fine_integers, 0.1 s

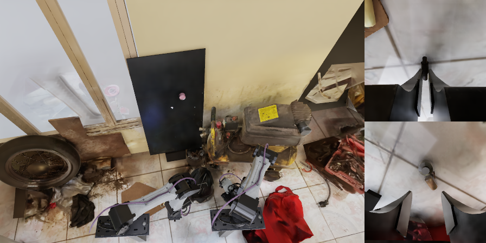R 155 -304 82, 24 20 -95, 63 -78 -1, 51. L 98 43 16, 15 2 -99, 0 -100 -2, 10. Camera -148 -25 1443, 54 -1 -84, -5 -100 -2
15497,-30408,8215,-28239,-10004,-4438,5148,9814,4316,1636,-31121,-43,-2369,1001

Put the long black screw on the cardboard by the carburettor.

15512,-30389,8217,-28223,-10000,-4464,5152,10981,2380,4942,-31505,-98,-2855,0
